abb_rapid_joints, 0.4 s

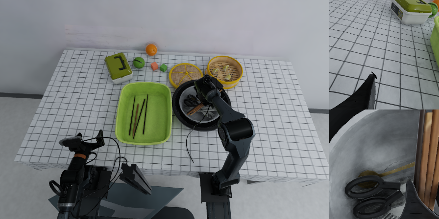R joints 16 105 -81 -17 60 78, 387 -245 93, 15 -22 -96, -80 -60 1, 26. L joints 3 1 2 0 23 -14, 172 308 117, 93 5 -37, 13 -97 19, 100. Camera -107 -42 908, 47 1 -88, 4 -100 1
T_ROB_R: MoveAbsJ [16.0,105.3,-80.6,-17.4,60.2,78.2], vmax, fine, tool0;
T_ROB_R: g_MoveTo 25.8;
T_ROB_L: MoveAbsJ [3.2,0.6,2.1,0.4,22.5,-13.6], vmax, fine, tool0;
T_ROB_L: g_MoveTo 99.8;

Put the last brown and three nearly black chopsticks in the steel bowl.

T_ROB_R: MoveAbsJ [15.7,106.3,-80.4,-17.9,59.4,78.2], vmax, fine, tool0;
T_ROB_R: g_MoveTo 38.9;
